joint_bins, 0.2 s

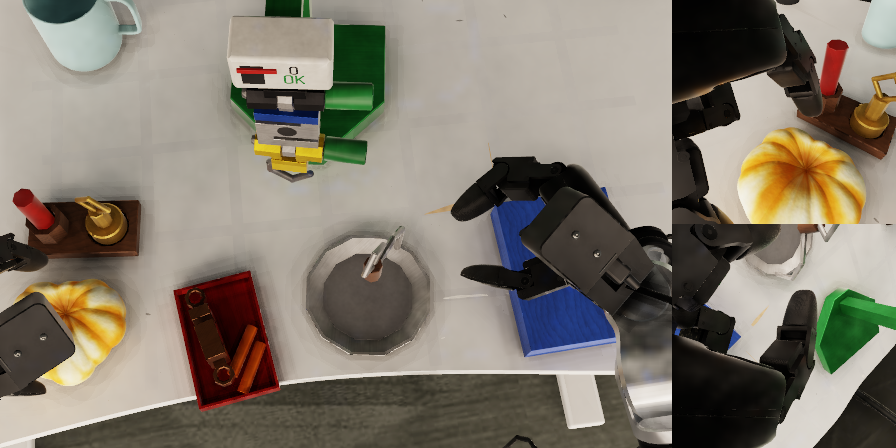R joints 6 -16 3 -30 -20 39 23, 261 -89 143, 7 84 -54, 100 -8 0, 38, tips 2 58 132, 0 107 127, -44 44 62. L joints -17 56 -36 45 -1 -21 2, 283 278 56, -3 -36 -93, -100 6 1, 93, tips 7 -23 131, 7 -136 134, -33 -36 59. Camera 65 55 777, 34 -6 -94, -18 -98 0

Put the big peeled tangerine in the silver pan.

128 128 128 128 128 128 128 113 128 128 128 128 128 128 128 128 128 120 120 120 144 143 120 135 255 128 128 128 128 128 128 128 128 128
